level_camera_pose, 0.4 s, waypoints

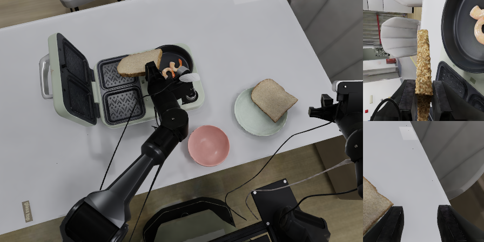R 405 567 243, 24 63 74, 96 -25 -10, 33. L -91 586 336, -35 39 86, 15 92 -36, 12. Camera 763, -1 95 31, 100 1 0
R601642311524563574596475490033 L477647334465539586515592464012

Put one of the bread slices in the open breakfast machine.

R601642311524564574596475490034 L463648336455539580517592465011
